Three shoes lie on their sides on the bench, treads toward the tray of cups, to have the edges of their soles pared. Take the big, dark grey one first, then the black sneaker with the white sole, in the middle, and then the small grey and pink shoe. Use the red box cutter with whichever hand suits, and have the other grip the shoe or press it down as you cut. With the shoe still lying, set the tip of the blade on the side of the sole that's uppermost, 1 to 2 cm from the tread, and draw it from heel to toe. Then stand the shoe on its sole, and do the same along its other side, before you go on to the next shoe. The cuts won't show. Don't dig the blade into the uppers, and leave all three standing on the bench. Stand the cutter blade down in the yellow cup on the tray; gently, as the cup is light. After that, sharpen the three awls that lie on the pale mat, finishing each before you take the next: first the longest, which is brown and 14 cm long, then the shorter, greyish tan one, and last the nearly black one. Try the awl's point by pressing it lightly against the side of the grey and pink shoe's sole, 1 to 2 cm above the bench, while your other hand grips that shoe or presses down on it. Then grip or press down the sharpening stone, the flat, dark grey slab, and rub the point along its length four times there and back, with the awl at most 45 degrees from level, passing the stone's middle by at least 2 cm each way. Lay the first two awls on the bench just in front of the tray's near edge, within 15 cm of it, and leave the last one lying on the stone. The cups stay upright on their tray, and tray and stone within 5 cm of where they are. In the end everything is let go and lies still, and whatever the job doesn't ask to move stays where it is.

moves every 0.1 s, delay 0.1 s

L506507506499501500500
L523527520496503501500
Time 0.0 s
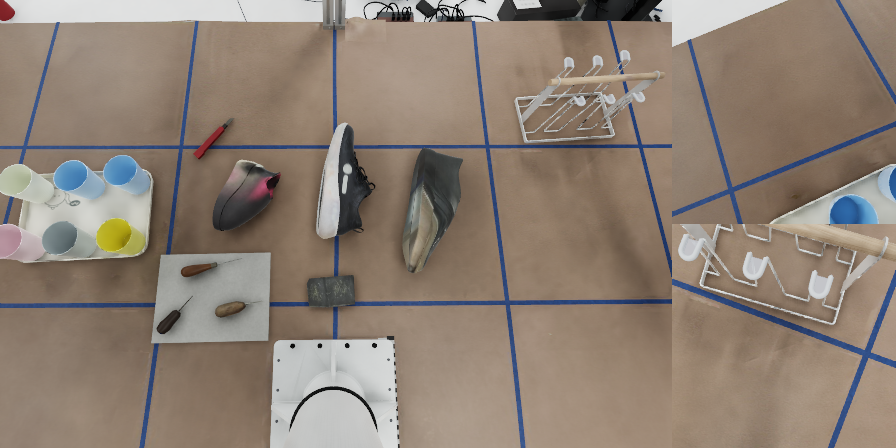C575 R681663341498600501594502534088 L339642348502596529593509464088

L552557540492507502500
L588591556488511503500
L580581548490510502500
L611605549487512503500
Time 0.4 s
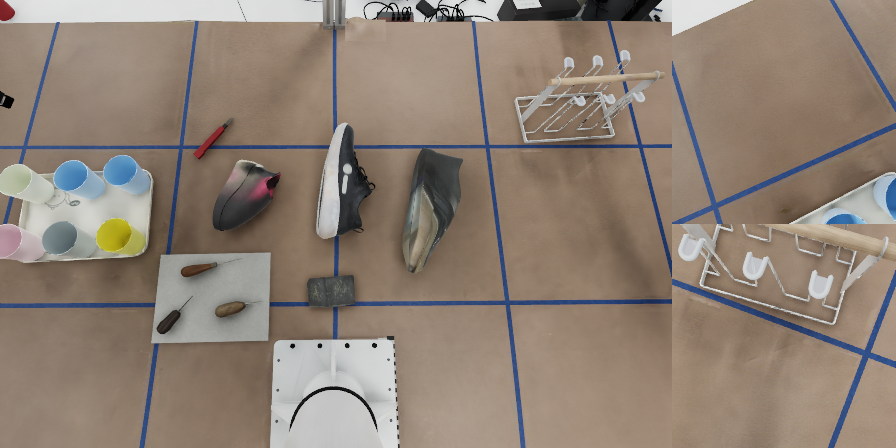C575 R681663341498600501594502534088 L349654356502597524591508459088

L587580533491509502500
L619601529488511502500
L594578518491509502500
L624596510489511502500
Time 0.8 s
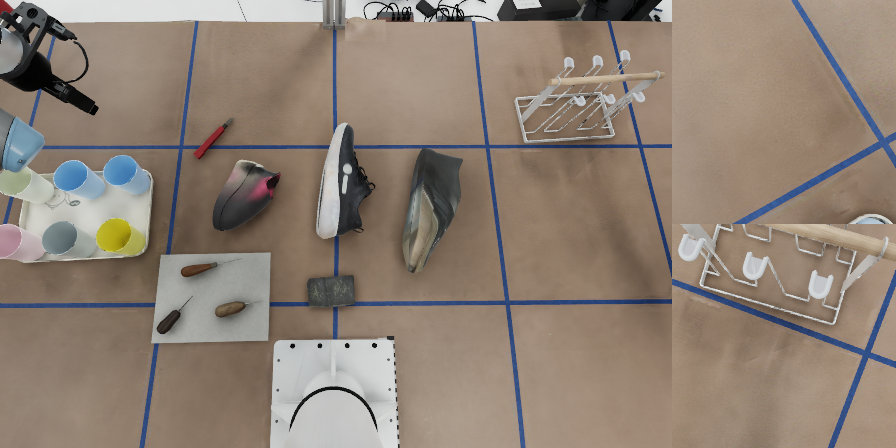C575 R681663341498600501594502534088 L376679366502599513586505450088

L597573504492509502500
L618585494490510502500
L590563493493508501500
L597566485492508501500
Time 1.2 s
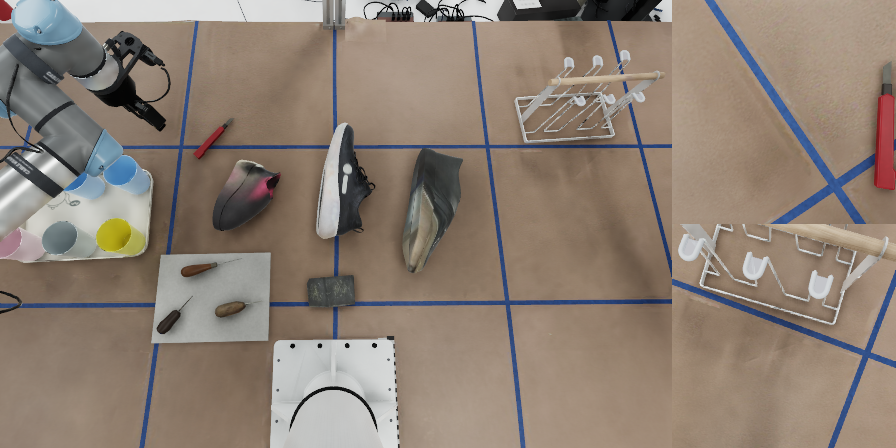C575 R681663341498600501594502534088 L401698367501600505582502443088

L583555484494507501500
L562540487496505501500
L541526491497503501500
L522514495
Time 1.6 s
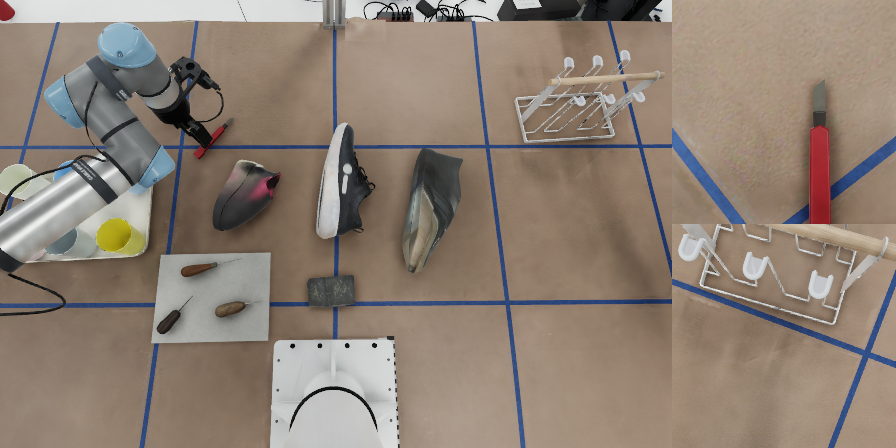C575 R681663341498600501594502534088 L419710364500600500579500438088

L511507497
L505503499
L503502499
hold
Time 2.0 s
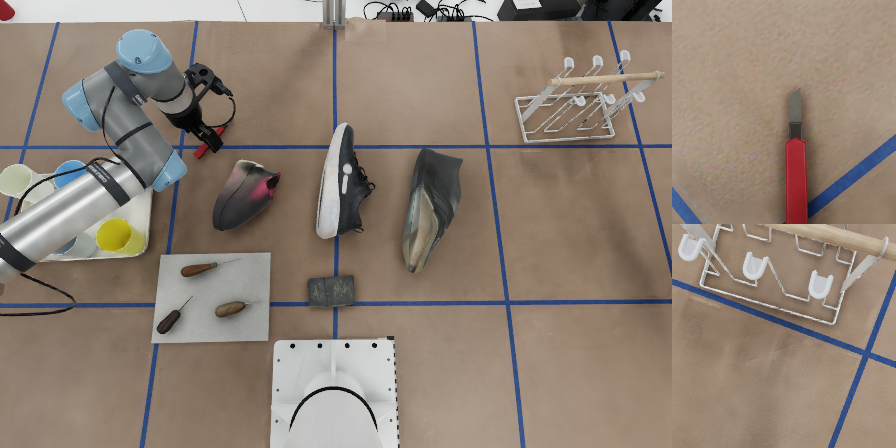C575 R681663341498600501594502534088 L422712363500600500578500438088

hold
hold
hold
hold
R500500500500500500460 L499500501500500500460
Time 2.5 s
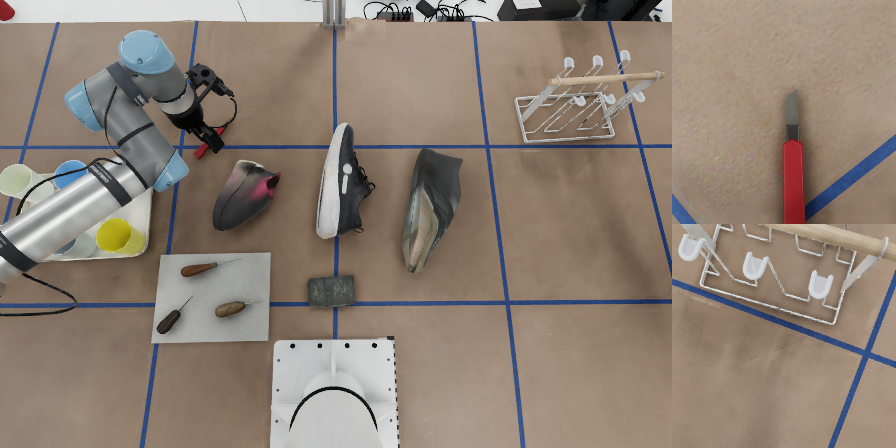C575 R681663341498600501594502534088 L422712363500600500578500438088

R500500500500500500460 L499501501500500500460
R500500500500500500460 L499502501500500500460
L499503501
R500500500500500500460 L499503500500500500463
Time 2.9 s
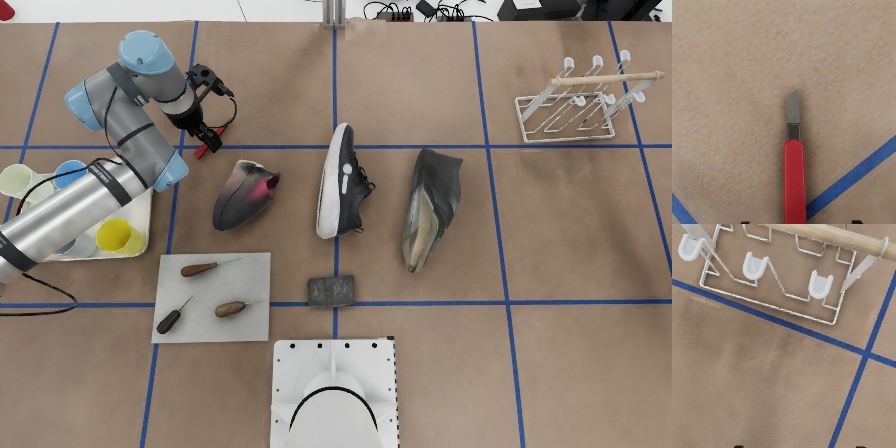C575 R681663341498600501594502534062 L422713363500600499579500438055

R500500500500500500472 L500504500500500500479
R500500500500500500486 L500504500500500500486
R500500500500500500486 L500504500500500500487
R500500500500500500494 L500504500
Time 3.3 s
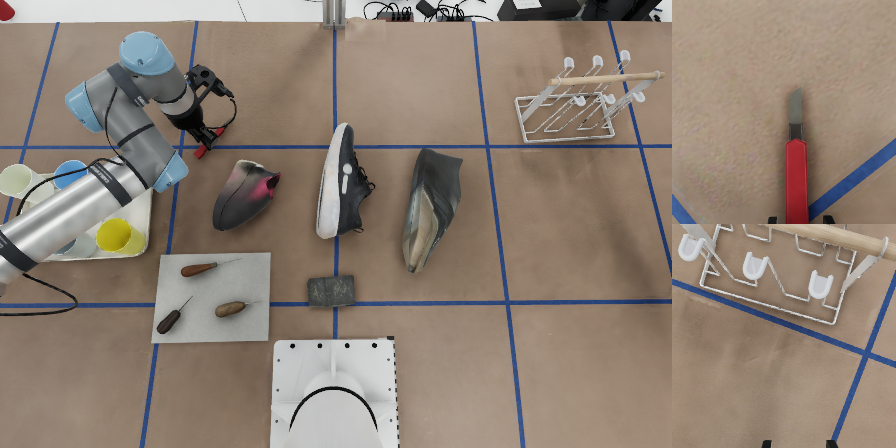C575 R681663341498600501594502534035 L422713363500600499579500438034

L500504500
L501504500
L501504500
L501504500
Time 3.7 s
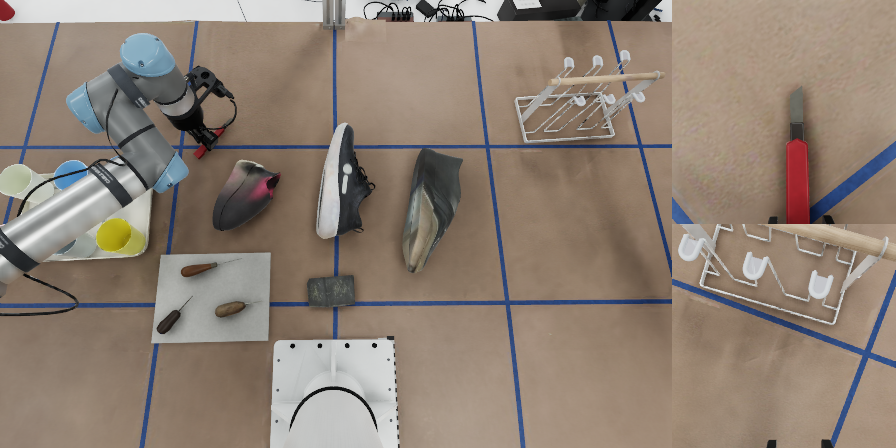C575 R681663341498600501594502534034 L422714363499600499579500438034

L501504500
L501505500
L501505500
L501504500
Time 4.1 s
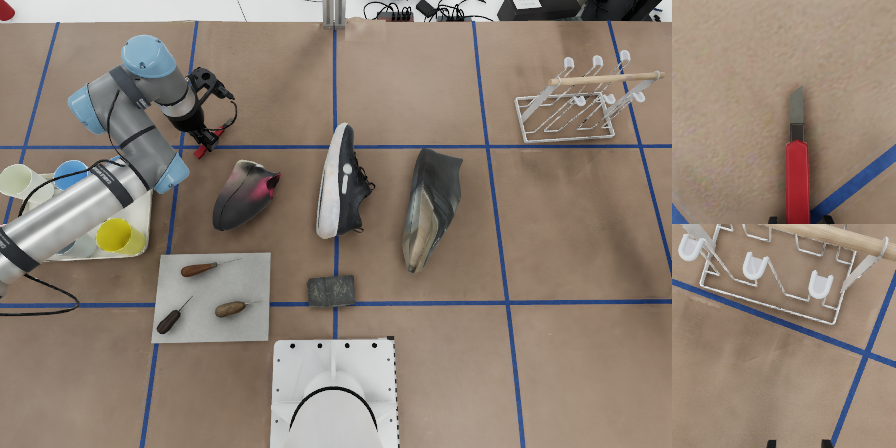C575 R681663341498600501594502534034 L422715363499600499579500438034

L501504500
L501503500
L501503500
L501503500
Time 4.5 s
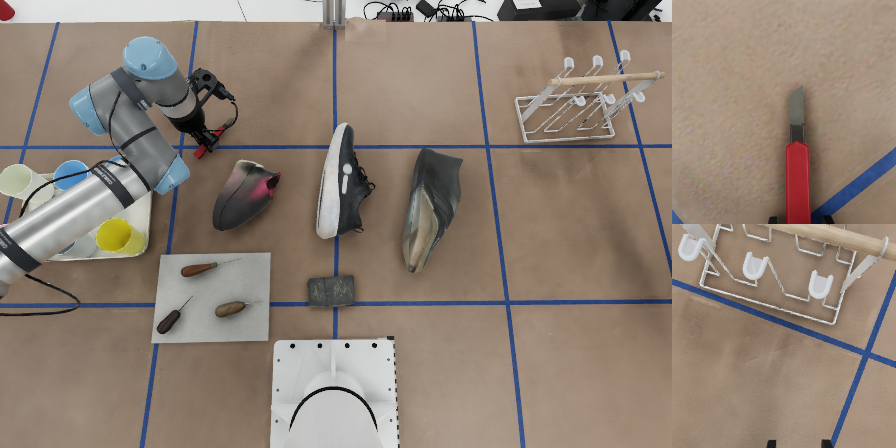C575 R681663341498600501594502534034 L422716363499600499579500438034

L500503500
L500503500
L501503500
L500503500
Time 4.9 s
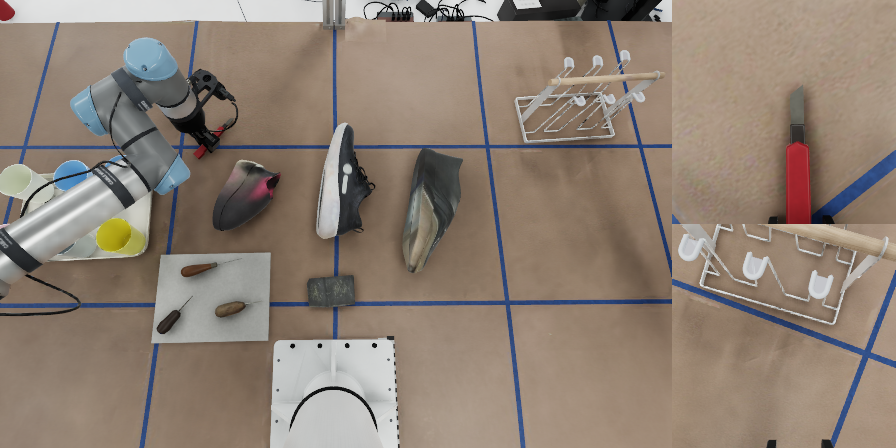C575 R681663341498600501594502534034 L422717363500600499579500438034

L500500500
hold
L500499500
L500498500
hold
L501497500
L502495501501501499500
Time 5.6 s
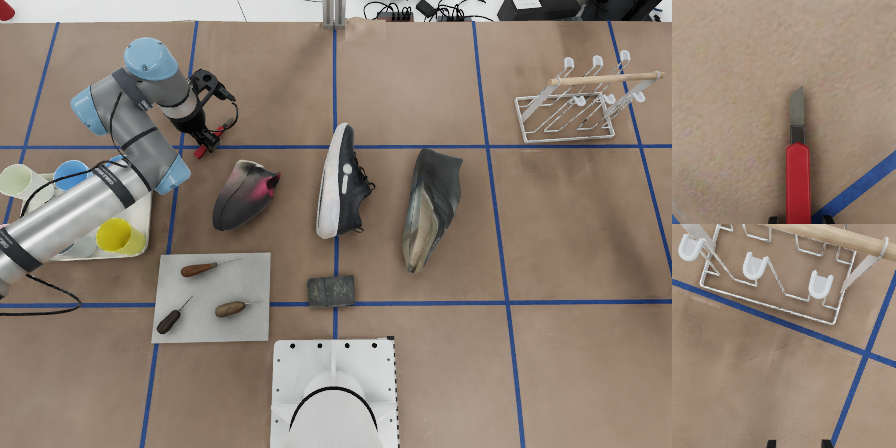C575 R681663341498600501594502534034 L422717363499600499579500438034

L501495501501501499466
L501496501501501499466
L499497501500500499466
L499498501
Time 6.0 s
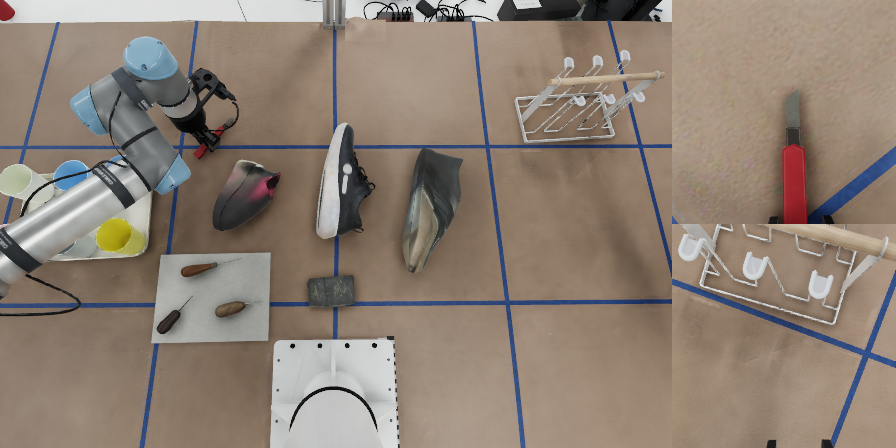C575 R681663341498600501594502534034 L423716363500600500578500438019

L499499500500500500481
L499499500500500500481
L499499500500500500481
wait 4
L500497500
L500493500
L500469500
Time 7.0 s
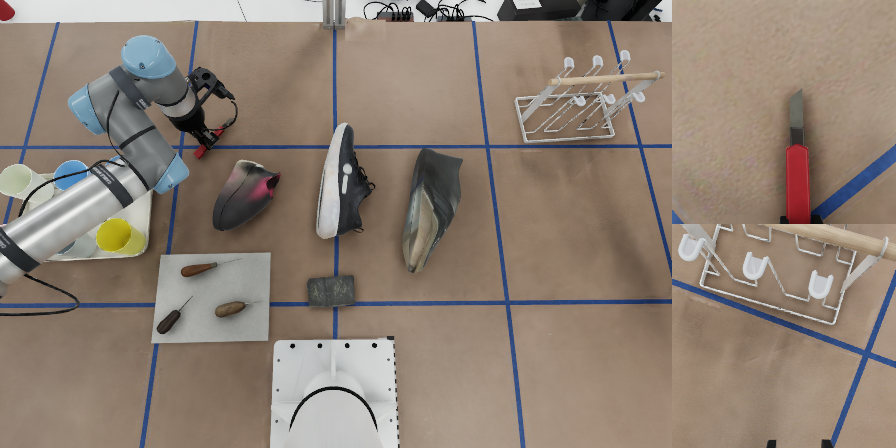C575 R681663341498600501594502534034 L422715364500600500578500438019

L500447500
L500451500
L500462500
L500477500
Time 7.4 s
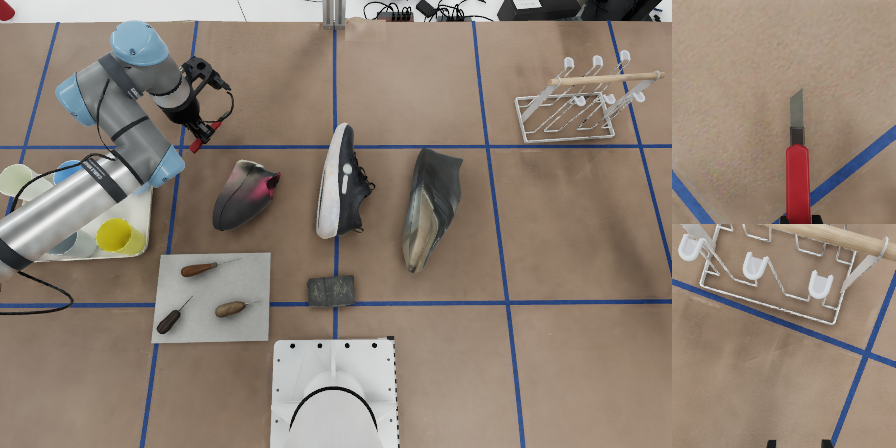C575 R681663341498600501594502534034 L422706364500600500578500438019

L500489500
L500496500
hold
L500503500
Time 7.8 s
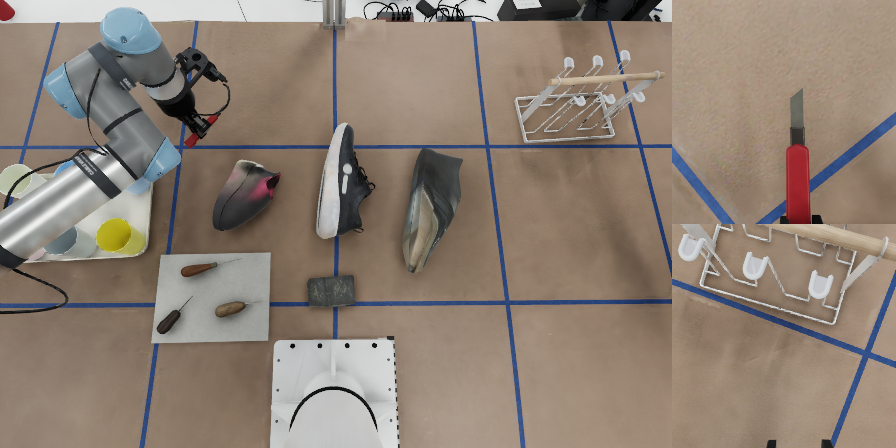C575 R681663341498600501594502534034 L422701364500600500578500438019

L500504500
L500504500
L500504500
L501504499
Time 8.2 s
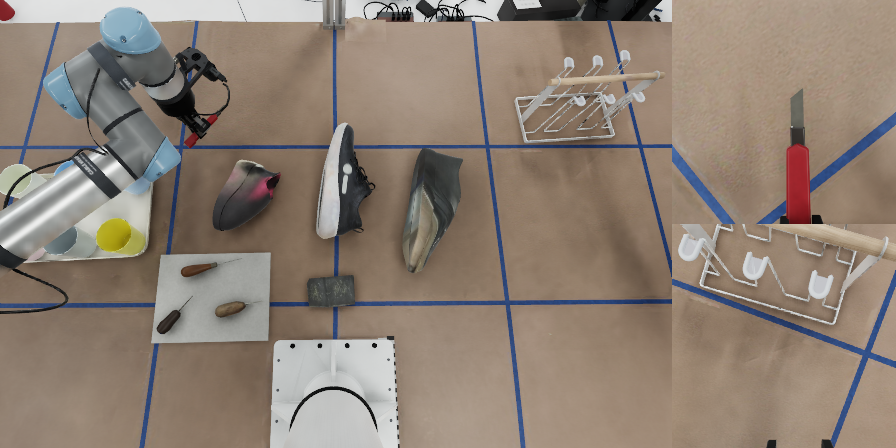C575 R681663341498600501594502534034 L422701364500600500578500438019

L501503499
hold
hold
hold
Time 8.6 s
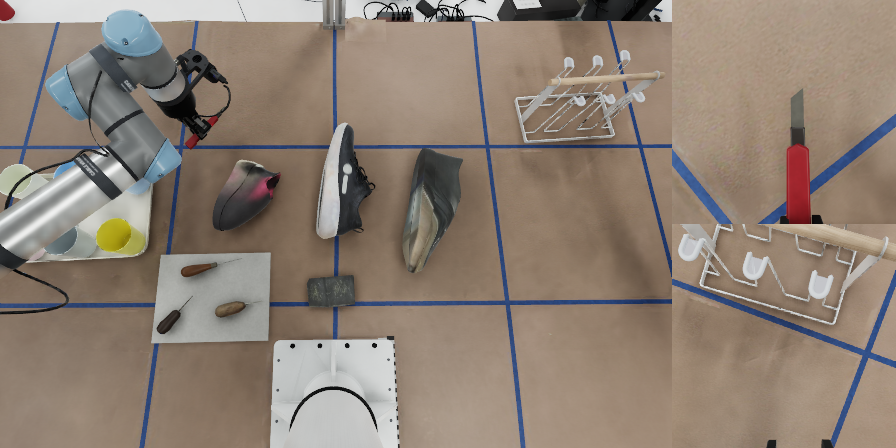C575 R681663341498600501594502534034 L422702364500600500578500438019

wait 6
L507497500
L525493499501498497490
L552486496501496494490
L586478491502492491490
L619468484501490487490
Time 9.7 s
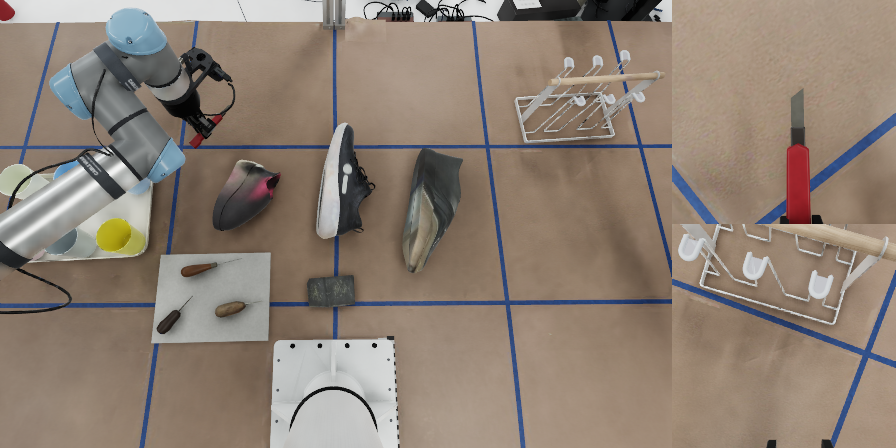C575 R681663341498600501594502534034 L427700363502600500579499439019

L601472485501491489490
L621463477500489486490
L638453466498487483490
L614460471498490486490
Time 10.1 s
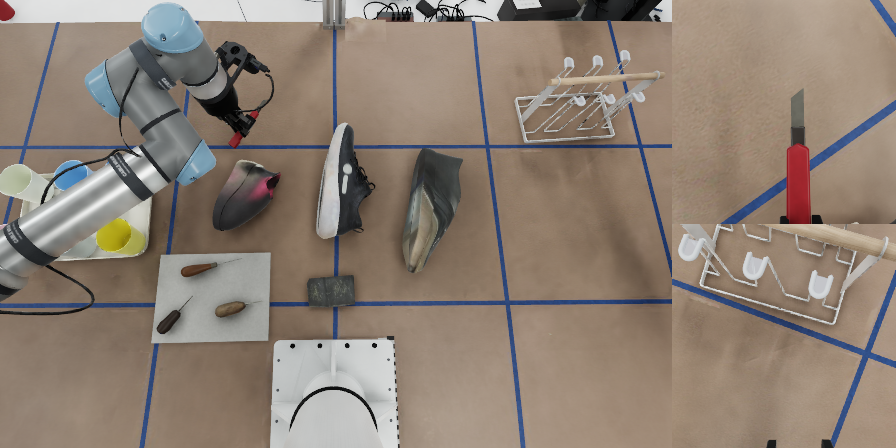C575 R681663341498600501594502534034 L457692359513599502584490447019

L632449459496488483490
L598461468496491488490
L616449456494489485490
L588460465495492488490
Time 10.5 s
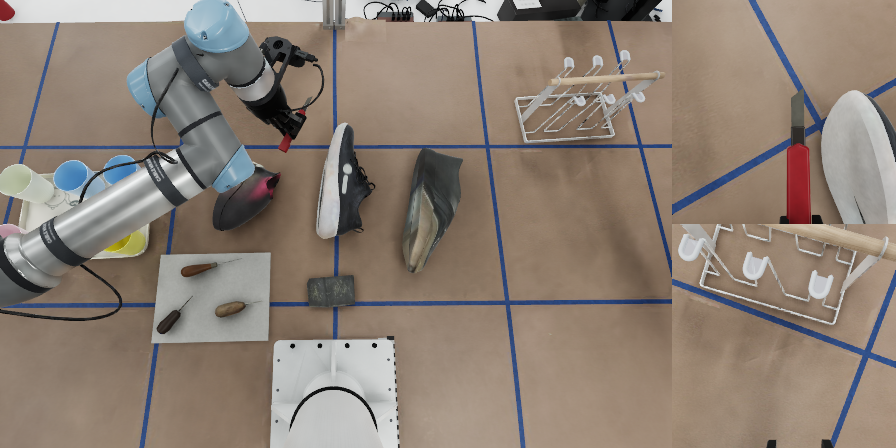C575 R681663341498600501594502534034 L483682352524597502586479454019

L606446452493490485490
L618434440491488483490
L597444449492490486490
L603436441490490485490
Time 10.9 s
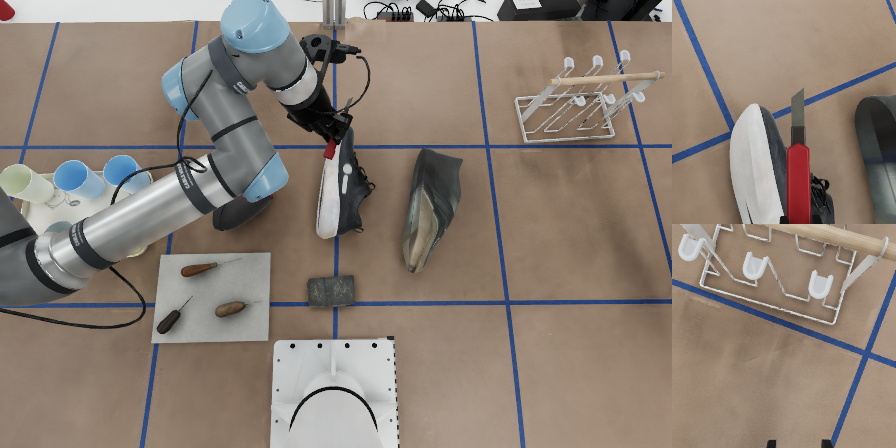C575 R681663341498600501594502534034 L508669342536593499587467463019

L599433438489490485490
L576446450491493488490
L572445449491493488490
L561451454491494490490
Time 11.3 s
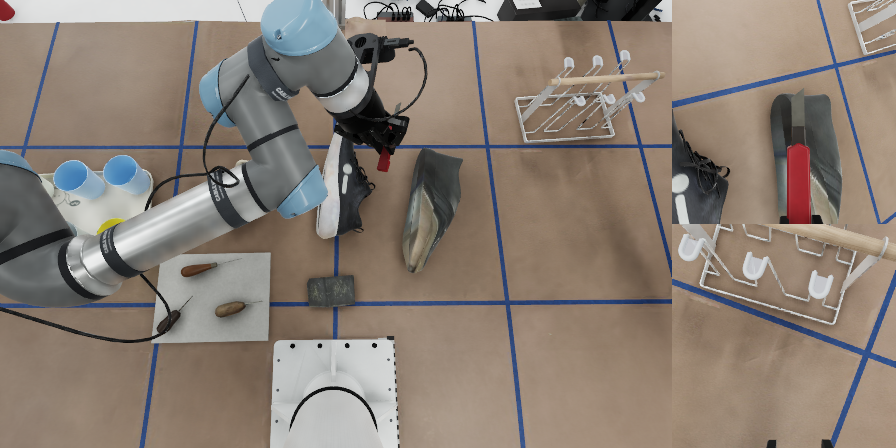C575 R681663341498600501594502534034 L533653327548588495584453474019

L549459462493495492490
L534471472495496494490
L521482483497498497490
L511491490
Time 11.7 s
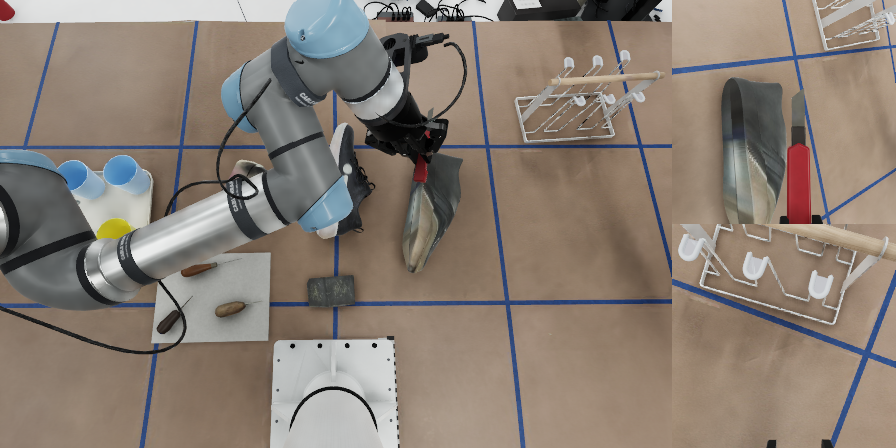C575 R681663341498600501594502534034 L543645319553584492582447480019

L506496495
L503499497
L502500498
hold
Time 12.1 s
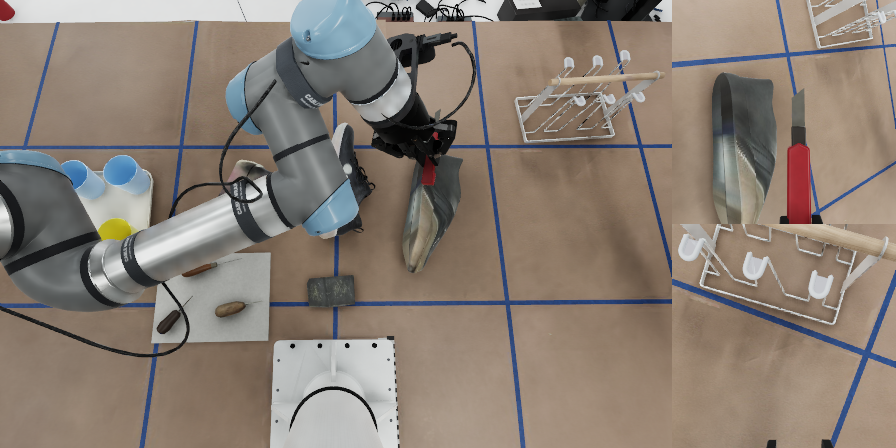C575 R681663341498600501594502534034 L545643318554584492582446480019

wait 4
R498500502501498500500
R490500507502493500500
R479500514505485500500
R464501522508474501500
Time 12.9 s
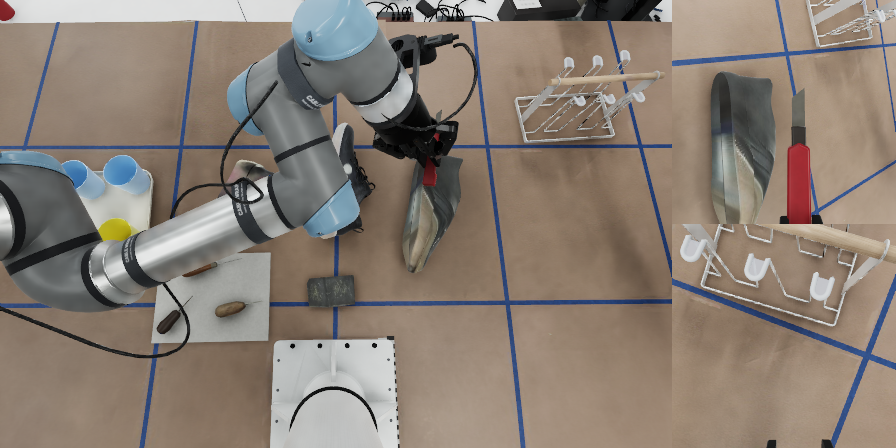C575 R680663341498600502593502536034 L545643317554584492582446481019

R446500531512463501500
R428499536516453502500
R410497539519444502500
R393494538523437502500
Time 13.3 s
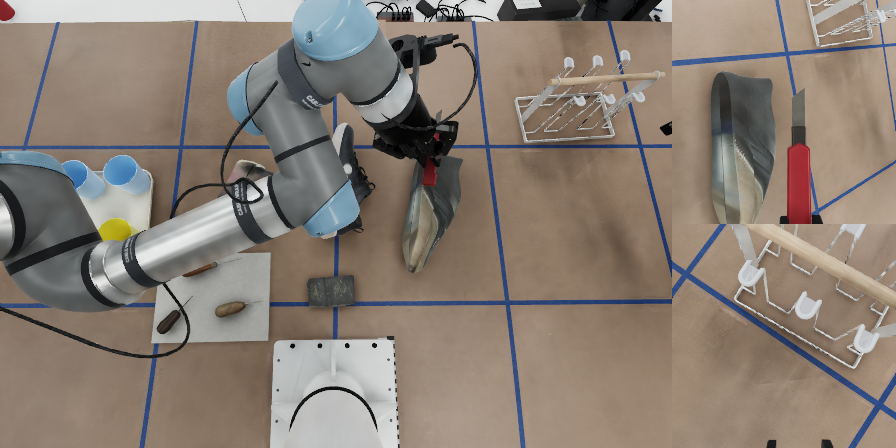C575 R667663349494599511576497564034 L545643317554584492582446481019

R378491534526431503500
R401492524521445503500
R392489517523442503500
R382485508526439504500
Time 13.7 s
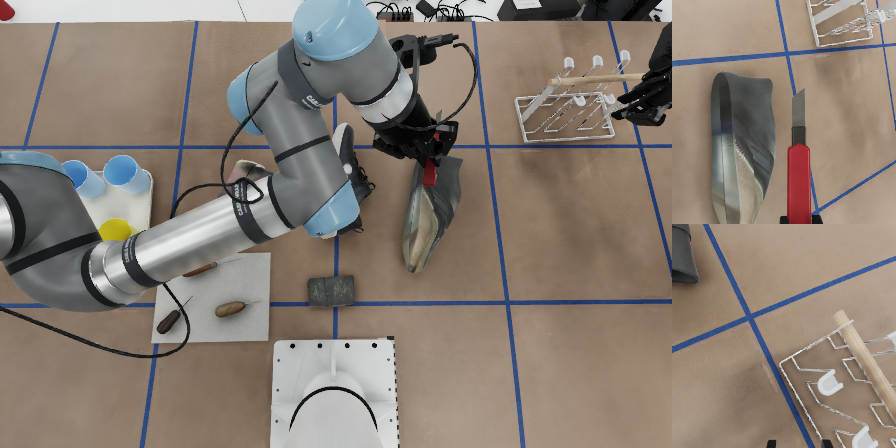C575 R641661357483595524535483592034 L545643317554584492582446480019

R367480499530433505500
R392483496525446505500
R386479486528444506500
R383475476530444507500
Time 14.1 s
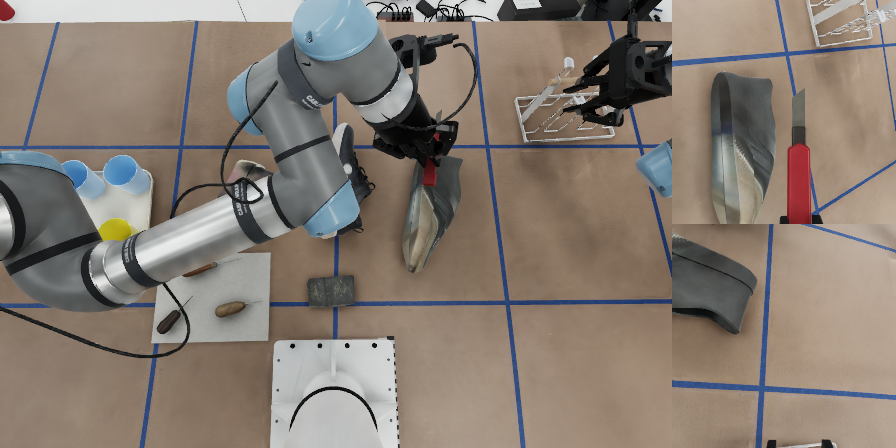C575 R613657357465588531489463592034 L545643317554584492582446480019

R375469465534440509500
R401474469527453508500
R403471461529453509500
R408469455529455510500
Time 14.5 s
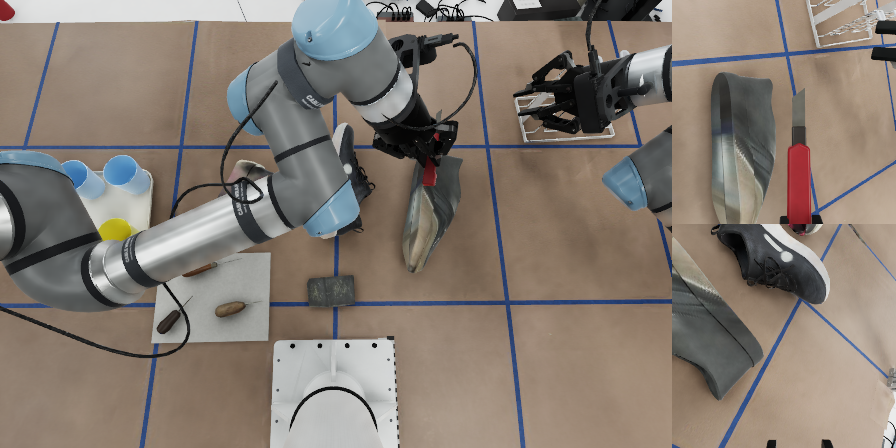C575 R586651350445577531455441567034 L545643317554584492582446480019

R410466449531455512500
R416465445530458513500
R427467447528463513500
R442472454523470511500
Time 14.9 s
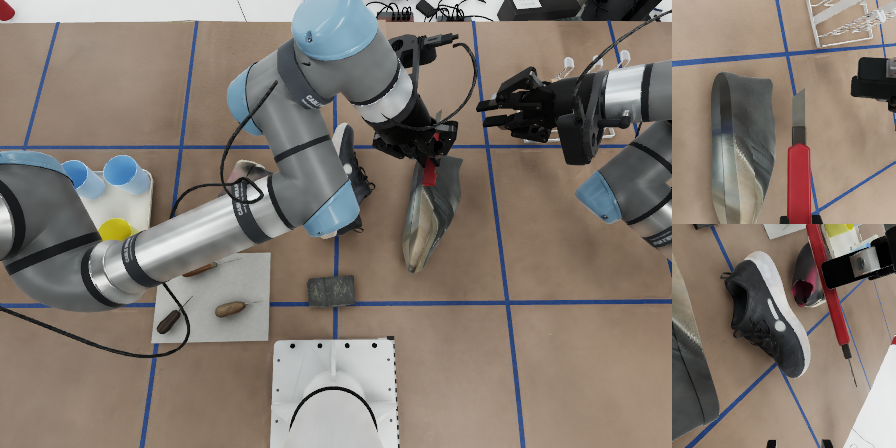C575 R567645340429566526444425536034 L545643317554584492582446480019

R458479465517478509500
R473486477511486506500
R485491486507492503500
R492495493504496502500
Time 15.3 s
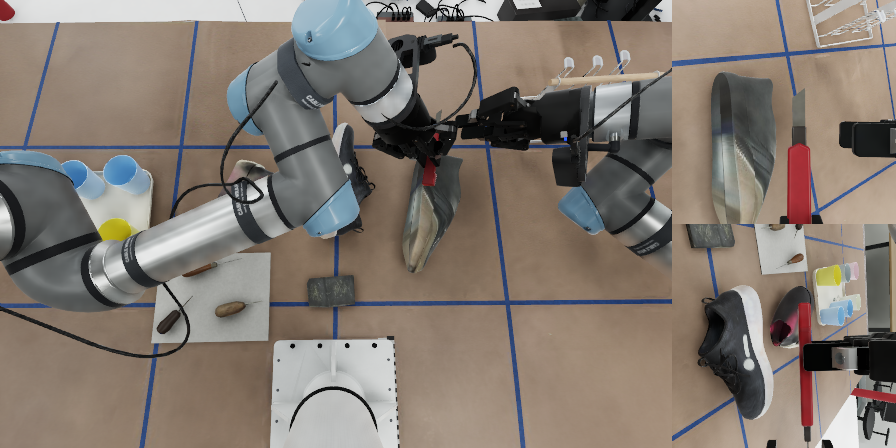C575 R556639331419556520445417511034 L545643317554584492582446480019

R496497496502498501500
R497498498
R498499499
hold
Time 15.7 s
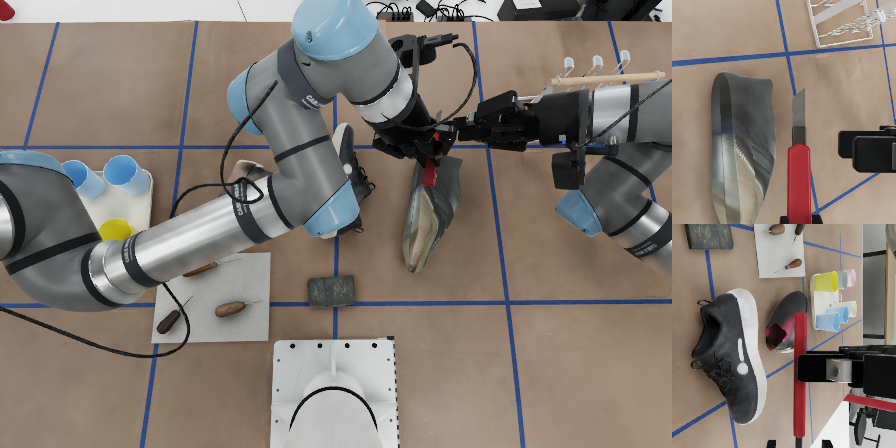C575 R555638330419555520446416509034 L545643317554584492582446480019

hold
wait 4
R496503501
R491507502500500498500
R486510503499501498500
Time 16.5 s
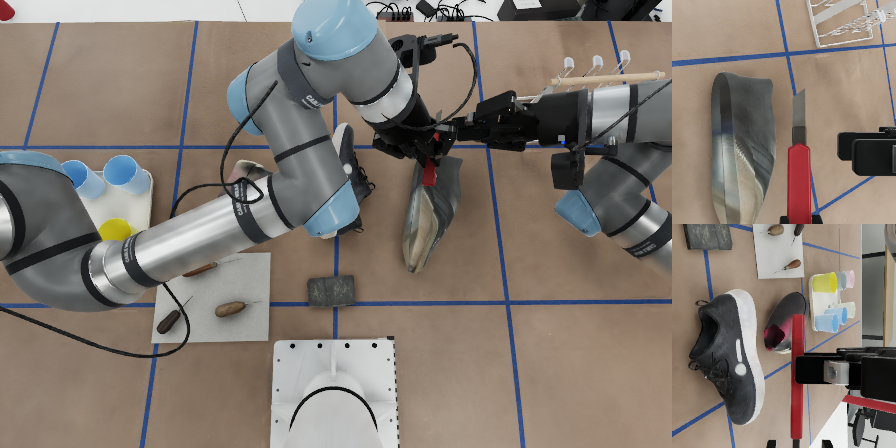C575 R554638330418554520446416508034 L545643317554584492582446480019

R483513503499501497500
R482514504499501497500
R481514504
R481515505
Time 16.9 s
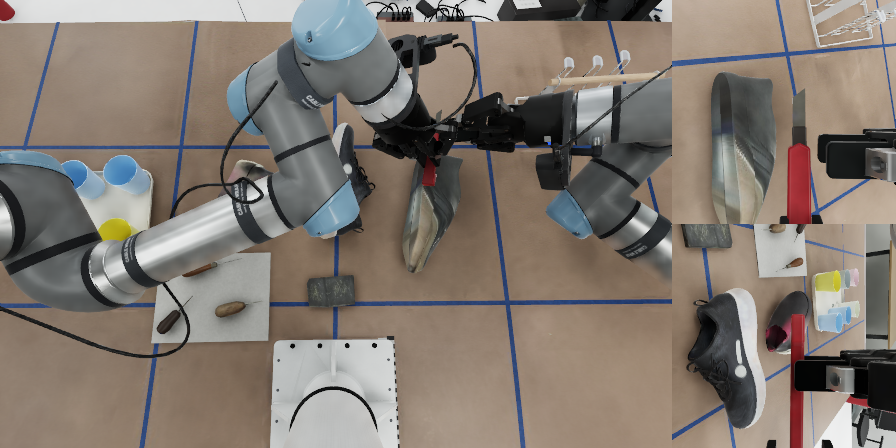C575 R550641330420556520444417509034 L545643317554584492582446480019

R484513504
R489510503500501499466
R494507502500500499466
R497504502500500499466
